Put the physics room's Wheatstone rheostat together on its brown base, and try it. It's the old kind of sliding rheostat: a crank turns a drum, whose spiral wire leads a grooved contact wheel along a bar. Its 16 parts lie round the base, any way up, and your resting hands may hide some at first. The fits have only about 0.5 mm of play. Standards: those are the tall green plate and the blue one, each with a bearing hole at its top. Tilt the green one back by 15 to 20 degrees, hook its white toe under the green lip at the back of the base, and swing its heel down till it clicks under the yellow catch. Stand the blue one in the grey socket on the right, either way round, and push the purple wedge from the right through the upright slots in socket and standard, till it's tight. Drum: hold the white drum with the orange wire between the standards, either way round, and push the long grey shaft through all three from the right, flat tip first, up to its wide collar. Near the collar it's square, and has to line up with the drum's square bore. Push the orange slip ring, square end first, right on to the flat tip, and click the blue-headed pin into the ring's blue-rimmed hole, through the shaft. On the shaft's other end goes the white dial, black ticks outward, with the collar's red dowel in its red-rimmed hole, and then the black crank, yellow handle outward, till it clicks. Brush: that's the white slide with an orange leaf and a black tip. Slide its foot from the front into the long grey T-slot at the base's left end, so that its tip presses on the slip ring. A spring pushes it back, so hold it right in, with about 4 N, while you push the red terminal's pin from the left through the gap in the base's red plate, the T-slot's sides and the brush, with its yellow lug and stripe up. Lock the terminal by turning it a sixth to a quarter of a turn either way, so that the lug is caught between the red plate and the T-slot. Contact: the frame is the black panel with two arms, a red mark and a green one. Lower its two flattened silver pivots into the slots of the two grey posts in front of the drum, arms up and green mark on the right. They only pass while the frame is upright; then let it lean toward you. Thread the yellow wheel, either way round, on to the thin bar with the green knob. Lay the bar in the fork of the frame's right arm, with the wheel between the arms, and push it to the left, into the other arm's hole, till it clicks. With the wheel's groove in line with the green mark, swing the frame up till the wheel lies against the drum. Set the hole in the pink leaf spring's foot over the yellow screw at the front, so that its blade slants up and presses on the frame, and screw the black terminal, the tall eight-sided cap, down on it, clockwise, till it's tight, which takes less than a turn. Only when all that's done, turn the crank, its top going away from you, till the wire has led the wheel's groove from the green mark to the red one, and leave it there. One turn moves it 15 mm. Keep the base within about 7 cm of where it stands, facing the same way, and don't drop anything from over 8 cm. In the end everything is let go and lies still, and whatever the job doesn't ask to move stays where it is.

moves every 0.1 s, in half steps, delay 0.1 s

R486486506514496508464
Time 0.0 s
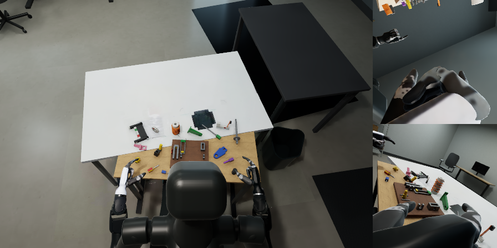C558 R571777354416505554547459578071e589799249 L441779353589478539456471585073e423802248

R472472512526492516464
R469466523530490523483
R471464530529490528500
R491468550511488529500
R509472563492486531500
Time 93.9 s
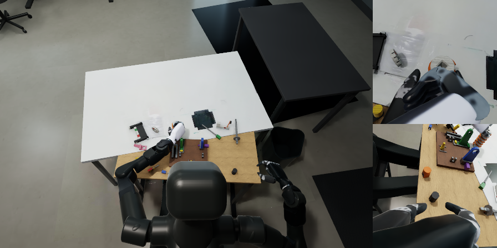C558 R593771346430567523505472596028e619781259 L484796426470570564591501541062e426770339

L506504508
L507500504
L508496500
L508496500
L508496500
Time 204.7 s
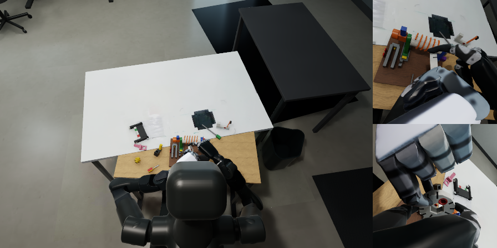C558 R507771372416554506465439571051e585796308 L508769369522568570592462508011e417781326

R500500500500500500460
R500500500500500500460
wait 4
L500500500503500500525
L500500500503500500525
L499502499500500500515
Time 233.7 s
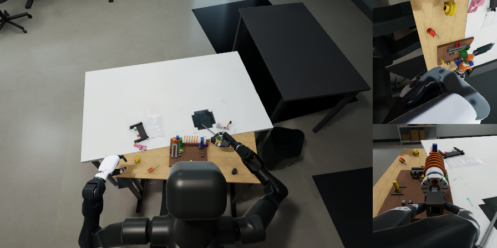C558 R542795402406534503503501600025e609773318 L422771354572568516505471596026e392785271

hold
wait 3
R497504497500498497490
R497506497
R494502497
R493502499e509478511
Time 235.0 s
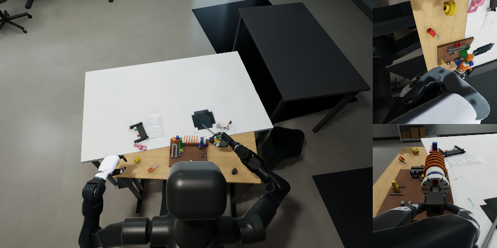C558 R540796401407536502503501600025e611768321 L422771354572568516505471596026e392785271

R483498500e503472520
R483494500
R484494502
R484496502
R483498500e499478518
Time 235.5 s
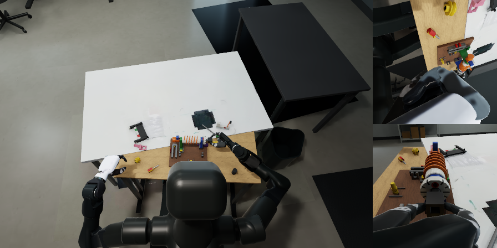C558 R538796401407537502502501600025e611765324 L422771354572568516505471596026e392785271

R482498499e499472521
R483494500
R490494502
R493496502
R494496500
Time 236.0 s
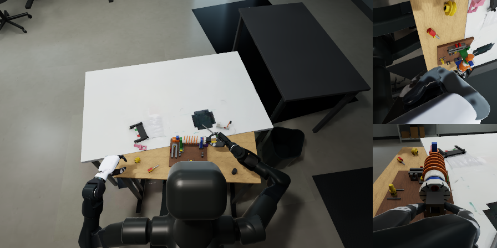C558 R535796402407537502503501600025e611762326 L422771354572568516505471596026e392785271

R494496500
R494496500
R494498500
R494498500
R496498499
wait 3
R499498499487500499490
R497498500476500499490
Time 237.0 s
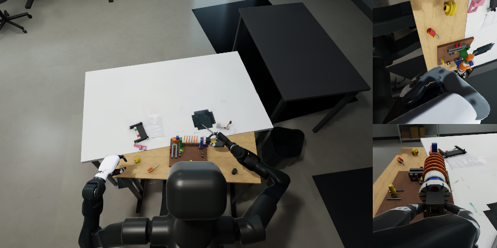C558 R535796402407536502503503600025e610761327 L422771354572568516505471596026e392785271

R497496503480500498490
R500498506487500499490e499460524
R499500504497500500490e502464518
R500494506510500496490
R497494503520500497490
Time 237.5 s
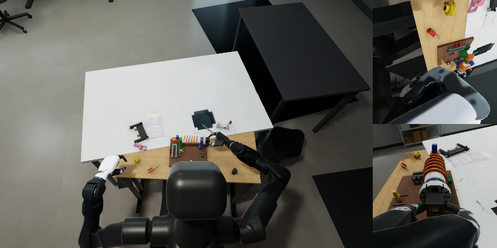C558 R534796402407536498503514599025e610756331 L422771354572568516505471596026e392785271

R497498497525498499490
R496502490527498504490e507510487
R497504489528498505490e507514487
R497504489521498501490
R497504492513498501490
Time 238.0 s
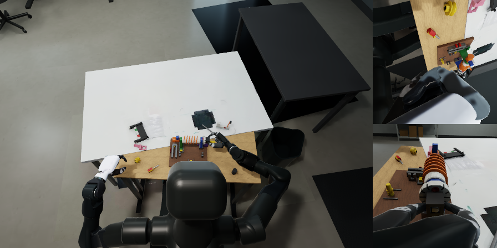C558 R534796401407536505503492600025e611757329 L422771354572568516505471596026e392785271

R493504493501498501490
R493504496493500502490
R494502497482500502490
R491498497475498501490
R491496497484496499490
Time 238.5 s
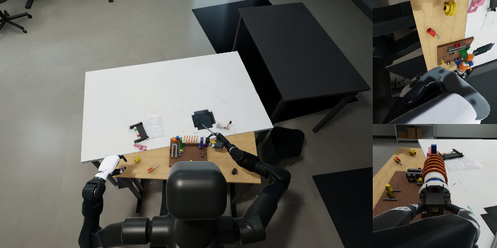C558 R534796401406535505504497600025e611757329 L422771354572568516505471596026e392785271

R491494497496496499490
R493494496
R493494496
R500500500500500500490
hold
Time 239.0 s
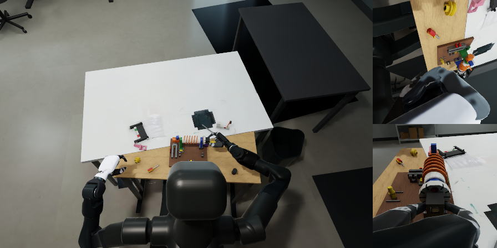C558 R534796401407536503504502600025e611755330 L422771354572568516505471596026e392785271

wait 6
R499500499500500500526
R499500499500500500526
R500500500500500500517
R506504503499500499505
R509504503
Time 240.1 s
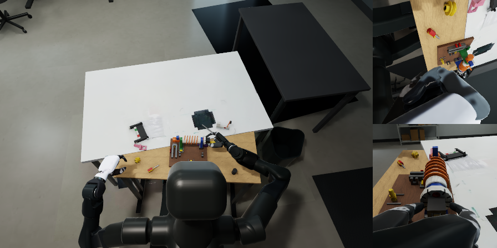C558 R532796401406535502503501600040e611755330 L422771354572568516505471596026e392785271

R507502501
R504502501
R523496499500500497500
R541488498501500496500
R548488507511496486500
R543492516518490476500
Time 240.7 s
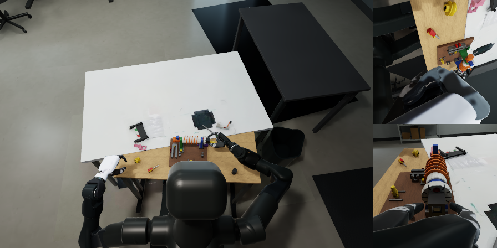C558 R537795401407537502502500600040e612754330 L422771354572568516505471596026e392785271

R527496521522488471491
R516500524523488470491
R509502522523486470500e489468523
R506502522520486470500e486468523
R505500524522486468500
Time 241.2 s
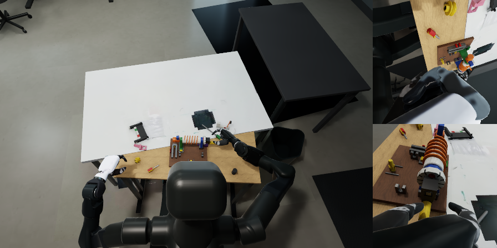C558 R542796405419559501489484598038e613748332 L422771354572568516505471596026e392785271

R505498527523486470500
R503502523522486471500
R503502523522488471500
R503502523522488471500
R503502523522486471500
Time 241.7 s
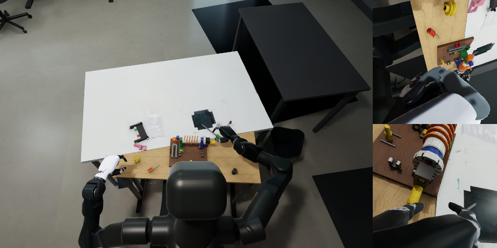C558 R544797410437577505472470591038e610743336 L422771354572568516505471596026e392785271

R506504525520486470500
R505504524522488471500
R503502523522486471500
R502506521520486470500
R505504524522488468500
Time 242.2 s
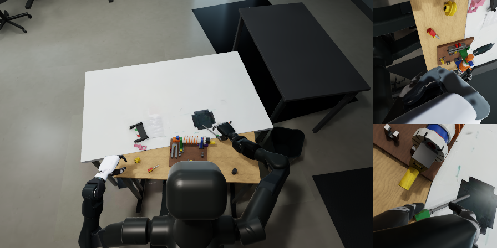C558 R546799415457589514452464580038e606740339 L422771354572568516505471596026e392785271

R505504524523488470500
R503504523522486471500
R506506522522486471500
R505504524522488471500
R505504524523488470500
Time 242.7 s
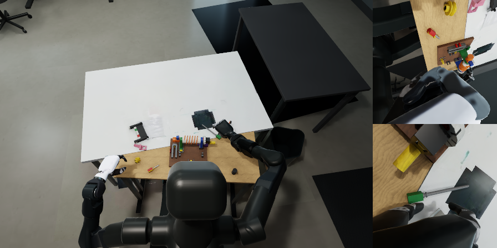C558 R548800420479594528434465567038e602738343 L422771354572568516505471596026e392785271

R503506523522486468500
R502506521520486470500
R503504523522488471500e482510508
R503504523523488470500e485514505
R508510521522488471500
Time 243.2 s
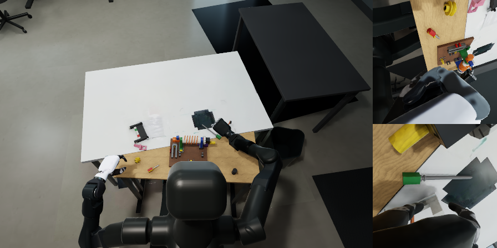C558 R550801426499589546418473551038e597738345 L422771354572568516505471596026e392785271

R508516518519488471500
R508516518519488471500
R503512520520488470500
R505510521522488471500
R503510520519488474500e487528499
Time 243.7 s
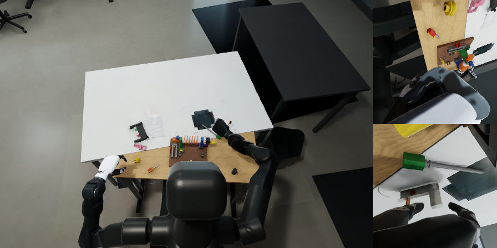C558 R552803431515578561409488539038e593740347 L422771354572568516505471596026e392785271

R500506514514492483500e496528496
R506514508505498491500
R509520505503498491500
R506518508504498490500
R502516510505496491500
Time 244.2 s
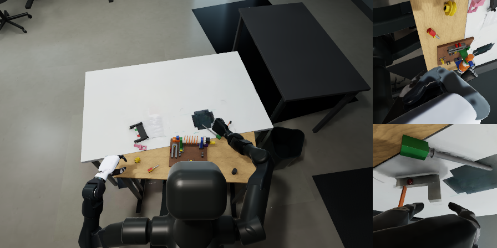C558 R553803435521568570406496533038e590744347 L422771354572568516505471596026e392785271

R502516507505496491500e494530494
R501514501503498494500e501524493
R503514497
R504510496
R501506499
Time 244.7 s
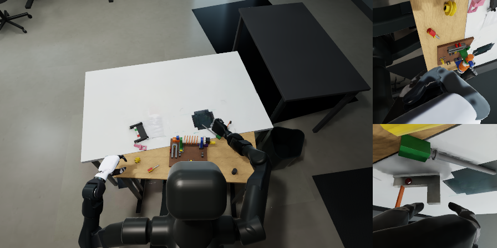C558 R553805436522564573404500530038e589748347 L422771354572568516505471596026e392785271

R501504499
R501504499
R501506499
hold
hold
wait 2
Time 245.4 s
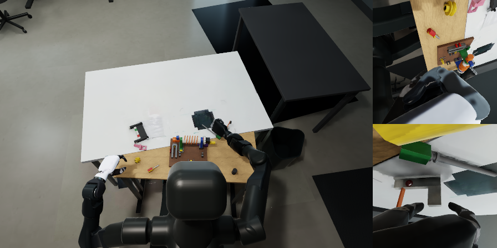C558 R553806436523565573405500530038e589748347 L422771354572568516505471596026e392785271

hold
R503504506
R504508510
R503512511501498499500
R500512508
R500512508
R502512510
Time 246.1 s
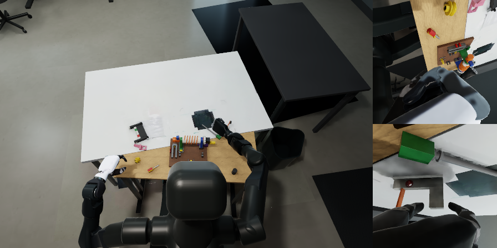C558 R555807438523564573404501529038e586751347 L422771354572568516505471596026e392785271

R502512510
R499508504
R497504500
Re501510496
Re504508496
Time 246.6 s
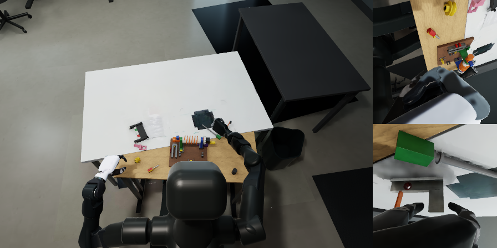C558 R555809440523564573404501529038e583753347 L422771354572568516505471596026e392785271

hold
R503504500
hold
hold
R499500499500498500465
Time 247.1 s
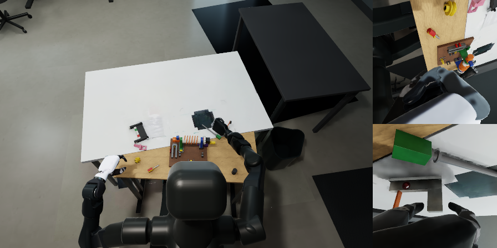C558 R555809440522564573404500529038e584754347 L422771354572568516505471596026e392785271

R500500500500498500465
R500500500500500500484
R501500501501500499484
R499500499501500499484
R499488499
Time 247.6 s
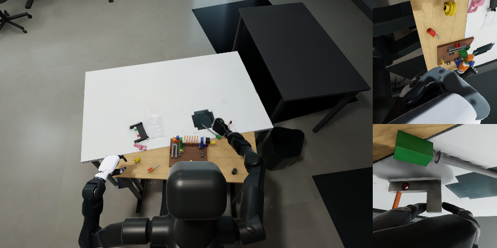C558 R555809440523564573404501529022e584754346 L422771354572568516505471596027e392785271

R500476500
R499466501
R502458504
R502454507
R502454507
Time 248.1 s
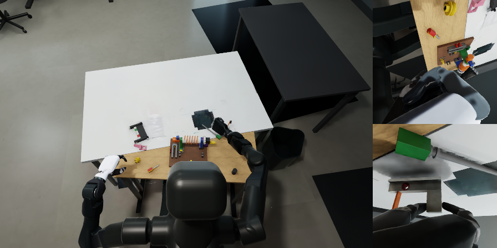C558 R554806439522565572404500529021e587751347 L422771354572568516505471596027e392785271

R503466506
R503478506e510494498
R503490506e506502497
R503494503
hold
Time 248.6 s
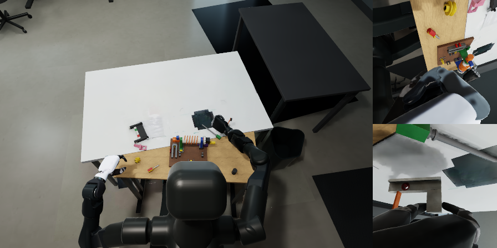C558 R554800439522564573404500529021e589748347 L422771354572568516505471596027e392785271

hold
hold
hold
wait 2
R494480472500486500490
R490462444500474500490
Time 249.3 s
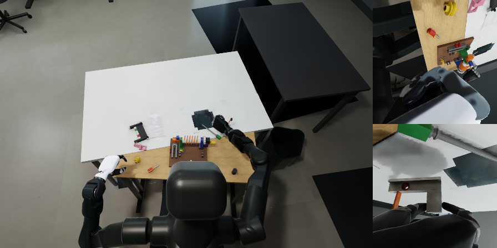C558 R554800438522564573404501528021e591746346 L422771354572568516505471596027e392785271

R497442422501470501490
R504426418503470500490
R508444422503472500490
R510464426503476500490e567480456
R510482429501480501490e558498456
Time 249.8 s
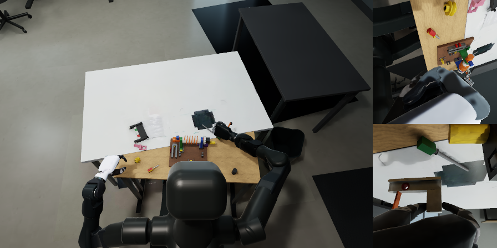C558 R550790420502564577400501502021e607736340 L422771354572568516505471596027e392785271

R508494425499482504490
R508506422499480501490
R505504422499480501490
R508506425499478501490
R509512423500476500490e536510460
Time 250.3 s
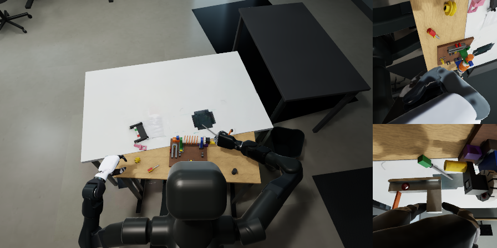C558 R549788403487564576401499484021e617735331 L422771354572568516505471596027e392785271

R512518429500478500490e534516458
R507540438496482502490
R502558449496484502490
R496558460497488500490
R492554476499492501490
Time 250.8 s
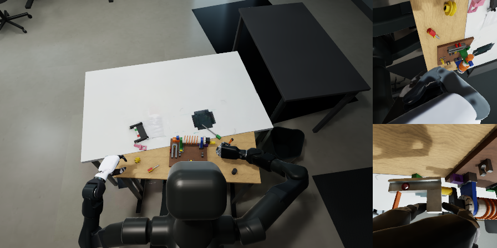C558 R550794388474563573406500467021e622739325 L422771354572568516505471596027e392785271

R490548488e493550493
R490544493e493550490
R491534492
R496530490
R497522494
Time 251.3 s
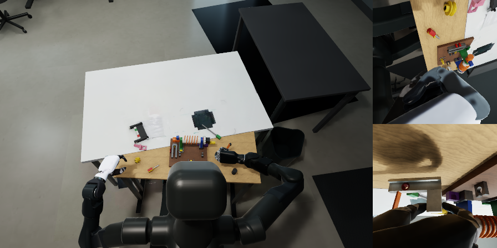C558 R549804386472564572407500464021e621747324 L422771354572568516505471596027e392785271

R496520499
R496518499
R496512499e497526492
R496510499e498526490
R497512497
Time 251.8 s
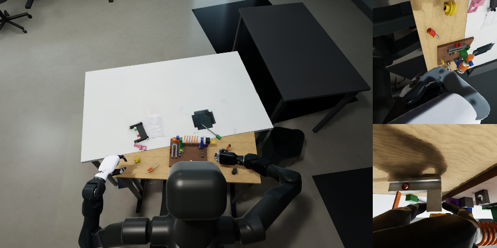C558 R549807386472563572407500464021e620750323 L422771354572568516505471596027e392785271

R497516494
R498514496
R497506497
R497506497
R497506497
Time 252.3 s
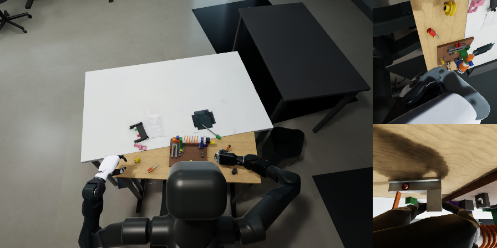C558 R549809386472564572407499464021e619753322 L422771354572568516505471596027e392785271

R497504497
R497504497
R497504497
R499504499
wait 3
R499500499500498500526
R500500500500498500526
R500500500500498500516
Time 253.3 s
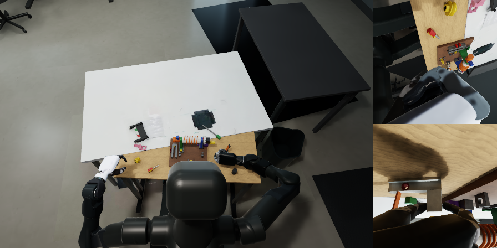C558 R549809386471563572407499464028e619753323 L422771354572568516505471596027e392785271

R501500501500500500505
hold
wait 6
R508486486
R515472473
R518468470499516501500
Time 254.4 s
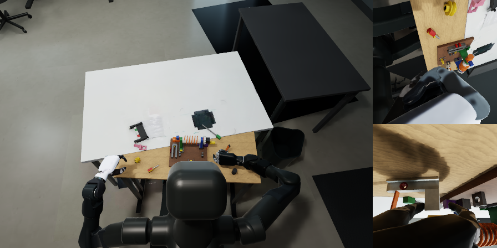C558 R548808384470563571407498463036e620753322 L422771354572568516505471596027e392785271

R522472477499530501500
R507482481496536504493
R496492490494538503493e512526464
R487496496496538502500e501540473
R480500492494536503500
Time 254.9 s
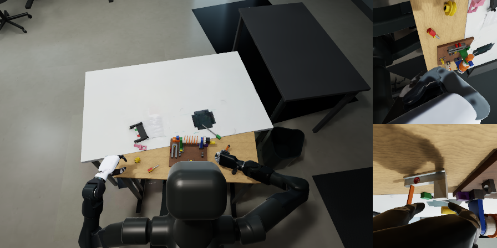C558 R552802383494564577400499494036e625752315 L422771354572568516505471596027e392785271

R479504491494534503500
R479500496497534503500
R480494500499536501500e472560492
R479494502497536503500e464568494
R476500496497536506500
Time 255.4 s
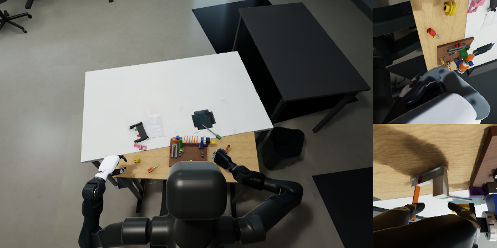C558 R551802384521565573404500527036e620763314 L422771354572568516505471596027e392785271

R476504496497536503500
R474500498499536504500
R472496501500534506500e432570504
R470502496499534507500e424576499
R472512492495536509500
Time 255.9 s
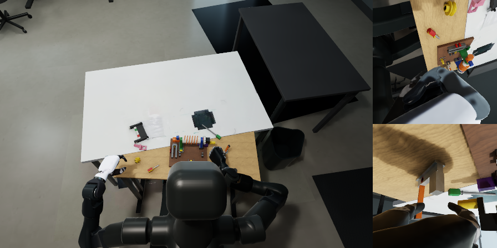C558 R549801385544565562418500557036e607777315 L422771354572568516505471596027e392785271

R470520488493536510500
R470518491495536509500e403572485
R470520491495536509500e396574476
R471526487493534510500
R474524486493522507500
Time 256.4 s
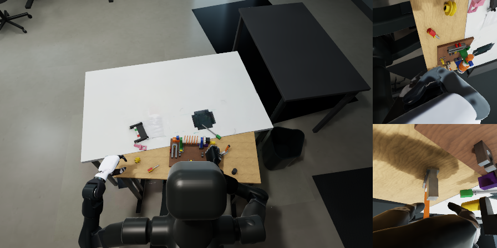C558 R547804384557568546438499578036e590790314 L422771354572568516505471596027e392785271

R484518493496516504500
R494518497497516503500
R500524497496518502500
R498520496496514502500e446528470
R496514496497508503500e463520475
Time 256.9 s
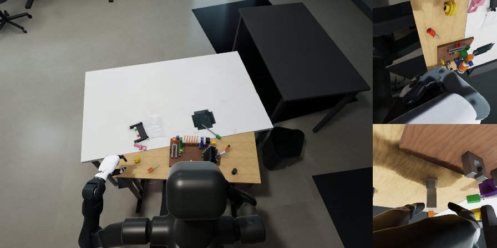C558 R545807384563569536451499587036e577797309 L422771354572568516505471596027e392785271

R494510494496504504500
R497506494
hold
hold
hold
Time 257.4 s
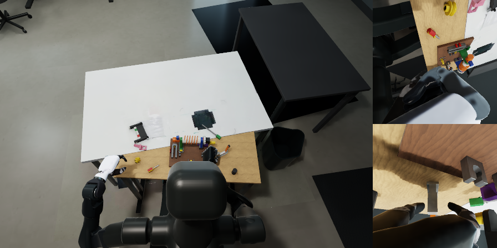C558 R545809384563571533453500588036e573800306 L422771354572568516505471596027e392785271

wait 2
R506506503
R511510505
R514514505e491512475
R516514504e482516469
R513518498
R507518498
R510514504
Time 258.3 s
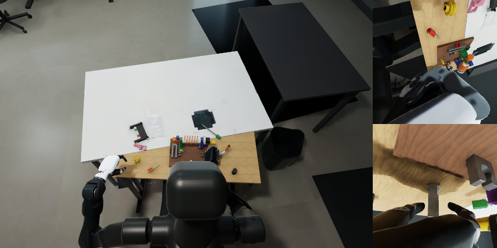C558 R548811385562571533453500588036e571802303 L422771354572568516505471596027e392785271

R509508503e490508485
R506504503e487508488
R501504499
R497502497
hold
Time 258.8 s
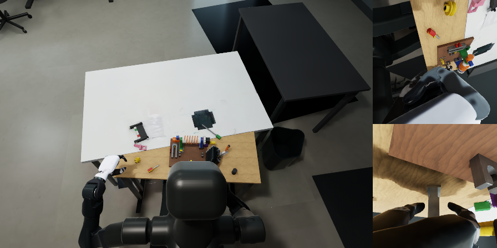C558 R549812385563571533454500589036e570802301 L422771354572568516505471596027e392785271

hold
hold
R500500500500500500467
R500500500500500500467
R499500501500500500490
R500500500500500500490
